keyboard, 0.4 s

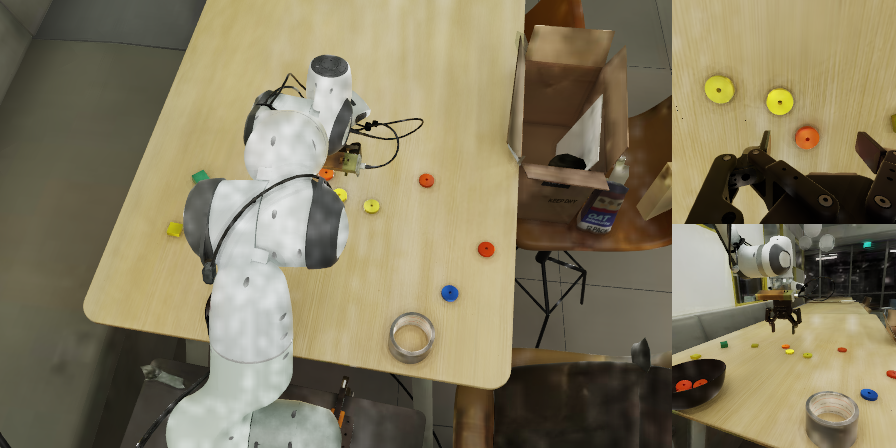R -21 1219 888, -3 100 4, -98 -4 18, 88. Camera 1297, 0 85 52, 100 0 0

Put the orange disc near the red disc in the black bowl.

> a3 f35 w5 q1
